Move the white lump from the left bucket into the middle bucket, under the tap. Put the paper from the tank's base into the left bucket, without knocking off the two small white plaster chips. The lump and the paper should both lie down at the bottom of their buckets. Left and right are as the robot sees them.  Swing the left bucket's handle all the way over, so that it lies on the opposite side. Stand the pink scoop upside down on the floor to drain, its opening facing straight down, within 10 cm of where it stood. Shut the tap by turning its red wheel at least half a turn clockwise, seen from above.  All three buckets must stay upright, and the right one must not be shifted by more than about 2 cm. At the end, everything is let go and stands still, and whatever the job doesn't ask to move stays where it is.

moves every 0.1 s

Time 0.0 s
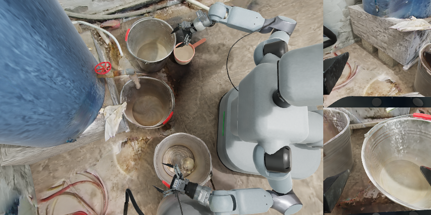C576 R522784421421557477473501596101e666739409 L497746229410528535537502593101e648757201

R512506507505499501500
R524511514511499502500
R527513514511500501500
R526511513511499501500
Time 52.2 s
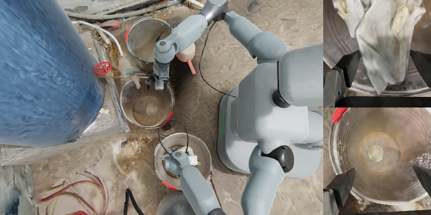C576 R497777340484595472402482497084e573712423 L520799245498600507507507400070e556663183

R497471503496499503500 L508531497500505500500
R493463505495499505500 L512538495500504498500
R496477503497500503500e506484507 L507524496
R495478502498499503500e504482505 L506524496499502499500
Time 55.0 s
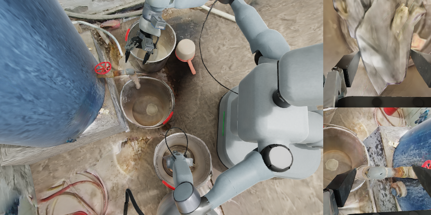C576 R474715350462574445416448487084e577688427 L525858244500600507499507400070e531700204

R498494500 L501505499
R499498499e502492500 L502502500
R500499498e502492501 Le497499505
Le497499505
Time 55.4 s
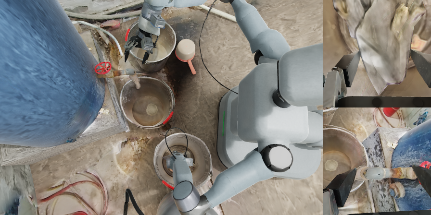C576 R474714350462574444416447487084e577687427 L525859244500600507499507400070e530700205

hold
hold
hold
hold
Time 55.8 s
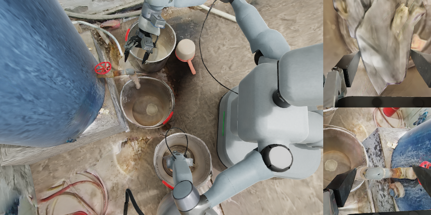C576 R474714350462574444416447487084e577686427 L525859243500600507499507400070e530701205

hold
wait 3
L500513500500501500500
L501524500
L501520498
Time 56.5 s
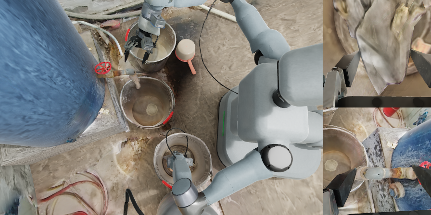C576 R474714350462574444416447487084e577686427 L526865244500600507498507400070e529705208

L499517498500501500500e494511514
L498517500e493511517
L500517497
L500510496
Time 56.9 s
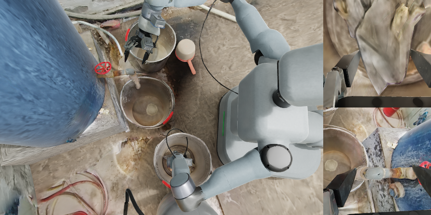C576 R474714350462574444416447487084e577686427 L526871244500600507497507400070e527709212

L499508498
L499509500e495505513
L500510500e494505516
L499506497
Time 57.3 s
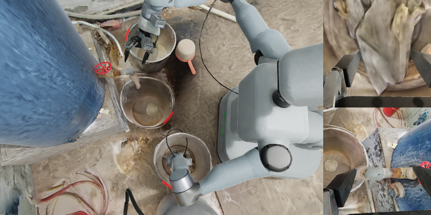C576 R474714350462574444416447487084e577686427 L526874244500600508497508400070e526711216

L499505496
L499507499
L500508500e497505512
L500507500e496504514
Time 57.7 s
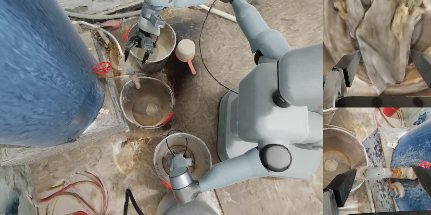C576 R474714350462574444416447487084e577686427 L526876244501600508497508400070e526712219

L499504497499501501520
L499503497500501501520
L498503495499500501514
L499501497
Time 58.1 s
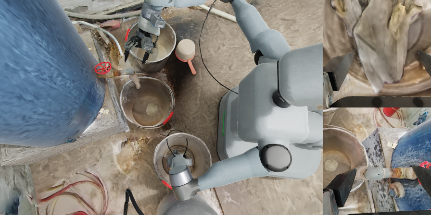C576 R474714350462574444416447487084e577686427 L526877244500600507496507400089e525713220

hold
hold
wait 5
L500485500
L500470500
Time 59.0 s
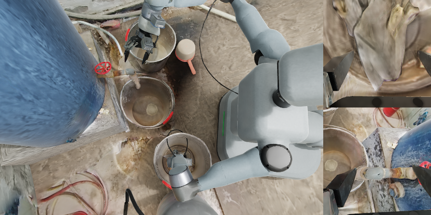C576 R474714350462574444416447487084e577686427 L526873243500600507497507400089e525709221

L503457499494503500494
L508452499488505499494e490455519
L512447504486507499488e490454529
L512446501484508499488
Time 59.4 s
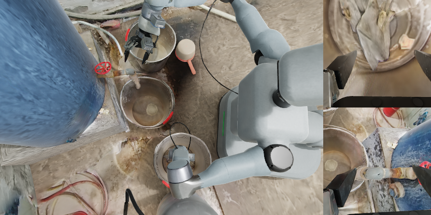C576 R474714350462574444416447487084e577686427 L528854242499599488490488401079e522693227

L515447500483508498488
L513447500483508499488
L509450497484508499488e501473514
L507453493484507499488e503480504
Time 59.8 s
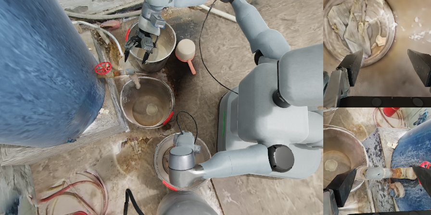C576 R474714350462574444416447487084e577686427 L532833239497593463480463409063e521680237

L503456487483506499488
L499458482482506498488
L492460475482506500488e502491501
L488462472483506502488e502496490
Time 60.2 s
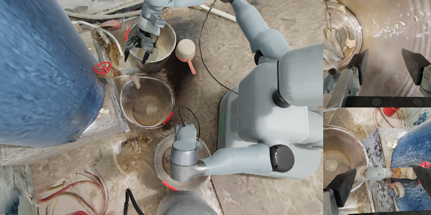C576 R474714350462574444416447487084e577686427 L530815230493579439473440425047e522674241

L487464472485505504488
L482462471485507506489
L478459468485508508493e503485506
L477459467485509509500e504487504
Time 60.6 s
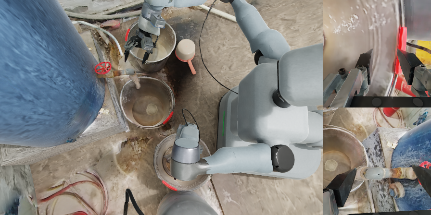C576 R474714350462574444416447487084e577686427 L521799218479563425474422443034e523670243

L488476480492505505500
L498493494
hold
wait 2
L498505491497501501500
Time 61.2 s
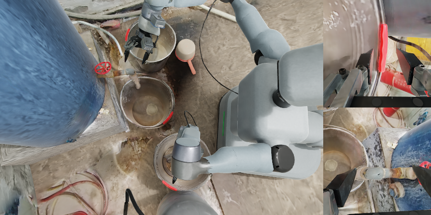C576 R474714350462574444416447487084e577686427 L519796214474558423475419447034e523670244

L496511483494502502500
L495514480491501503500
L493514481490500505500
L492510485494500503500
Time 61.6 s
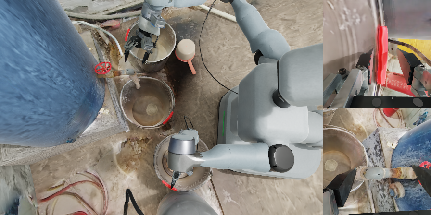C576 R474714350462574444416447487084e577686427 L517801207471548417478412457034e521679248

L494505487
L495498492
L497494495
L498491496
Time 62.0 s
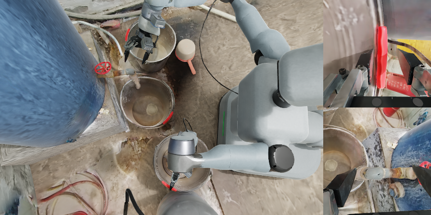C576 R474714350462574444416447487084e577686427 L515801205471548417478412457034e521680247

L498489495
L498487495
L498486495
L498491494
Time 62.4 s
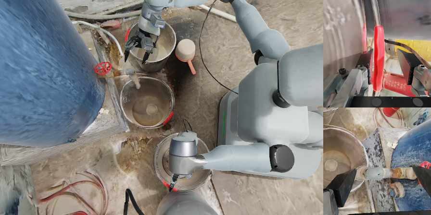C576 R474714350462574444416447487084e577686427 L515797204471547417478412457034e521676246

L497495492
L497497492
L497497492
L496496492
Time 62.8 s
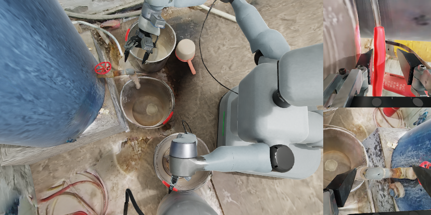C576 R474714350462574444416447487084e577686427 L514796202471547417478412457034e522675245

L497496493
L498497496499500500477
L499498497499500500477
L499499498499500501484
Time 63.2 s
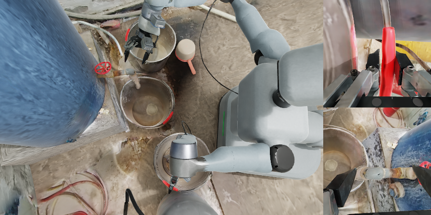C576 R474714350462574444416447487084e577686427 L513795201471547417478412458016e522674244

L499499498500500501495
L499499498500500500495
L499498498500500500495
L499498499499500501505
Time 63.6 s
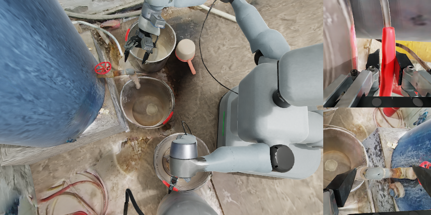C576 R474714350462574444416447487084e577686427 L513795200470547417478412458016e522674244

hold
hold
hold
hold
L505492507506500497500
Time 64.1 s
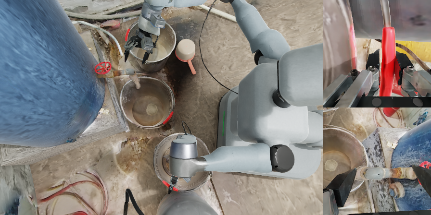C576 R474714350462574444416447487084e577686427 L513795200471548417478412457017e523672243

L510485514513501494500
L509481516517502494500
L508484515519502493500
L507483514515501495500
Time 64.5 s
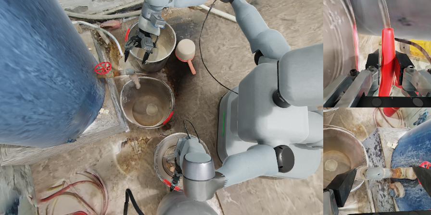C576 R474714350462574444416447487084e577686427 L516788205475567431469426440018e532653230

L507480513511501497500
L506480514507502499500e523476480
L506479514503502501500e517483489
L507480518501502502500
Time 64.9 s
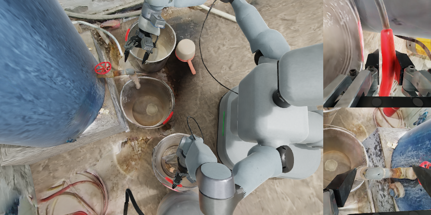C576 R474714350462574444416447487084e577686427 L518780210474573437467432435018e540643223

L508481519501502502500
L509481522501503502500
L510481523501503502500
L512482527502504501500
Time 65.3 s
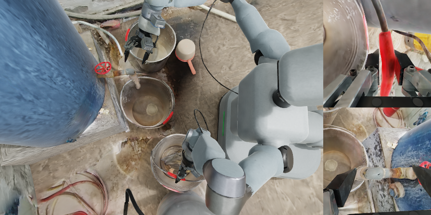C576 R474714350462574444416447487084e577686427 L522773219470573439468432434018e544637226

L514483530503504501500
L510489520502503501500
L510492521502501499514
L514491527503499497505
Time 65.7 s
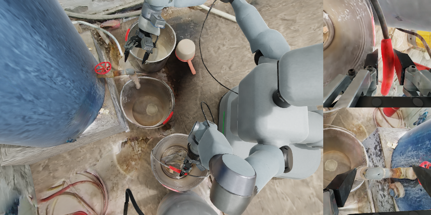C576 R474714350462574444416447487084e577686427 L527768227470575441467434433023e547634229

L510493528503500497500
L511496529503500497500
L514499533504499496500
L512500532504500496500
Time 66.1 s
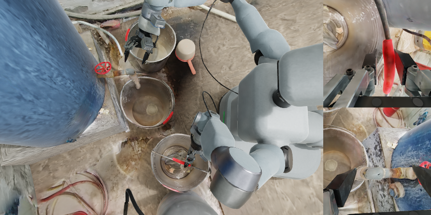C576 R474714350462574444416447487084e577686427 L533766238476579443465438429023e547632233

L512504531504500496500
L515508533504499496500
L515508533504499496500
L515512533504499495500
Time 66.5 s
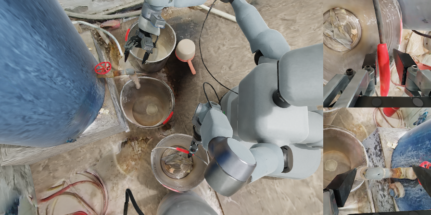C576 R474714350462574444416447487084e577686427 L539769250481582446463444426023e544634239

L515516533504499495500e480520513
L515517531504499495500e478523510
L515520528504499495500
L514524527504499495500
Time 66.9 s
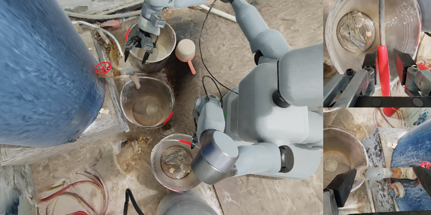C576 R474714350462574444416447487084e577686427 L544776261487586450462449423023e537642244

L513522524503499495500
L512524522503499495500e479532504
L511526521504499495500e478537499
L512524517504499495500
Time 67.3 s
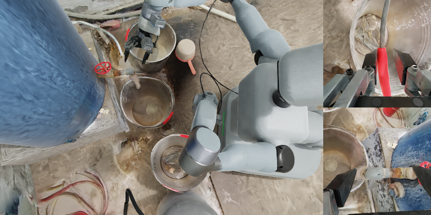C576 R474714350462574444416447487084e577686427 L548785269493588453460455420023e530653248

L508520513503499497500
L506518510503500497500
L506515507502500498500e489524494
L505512506502500498500e490524492
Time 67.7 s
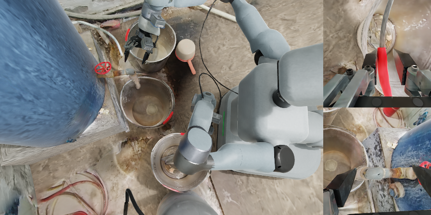C576 R474714350462574444416447487084e577686427 L549792272496589456459458419023e526661248

L506508505
L504506504
L504507504
L504508504e495514496
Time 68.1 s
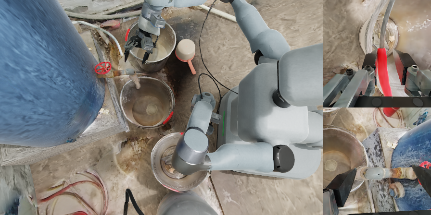C576 R474714350462574444416447487084e577686427 L550794273496590456459459419023e525665248

L504508504502500499500e495515493
L504508504
L504506504
L503503503
